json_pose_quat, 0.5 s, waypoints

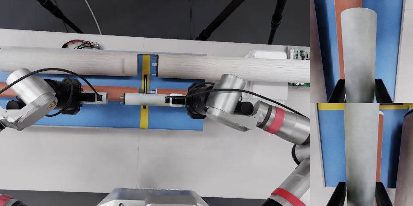R 308 -132 239, -3 19 -98, 100 1 -3, 42. L 303 278 238, -4 -20 -98, -100 -1 4, 43. Camera 309 23 1095, -1 -2 -100, 5 -100 2
{"right": {"position": [0.308, -0.132, 0.239], "rotation": [0.077, -0.701, -0.706, -0.056], "gripper": 0.042}, "left": {"position": [0.303, 0.278, 0.238], "rotation": [0.082, 0.708, -0.699, 0.056], "gripper": 0.043}}

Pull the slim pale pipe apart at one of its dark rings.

{"right": {"position": [0.245, 0.060, 0.235], "rotation": [0.078, -0.698, -0.709, -0.057], "gripper": 0.000}, "left": {"position": [0.241, 0.469, 0.234], "rotation": [0.083, 0.709, -0.698, 0.056], "gripper": 0.000}}
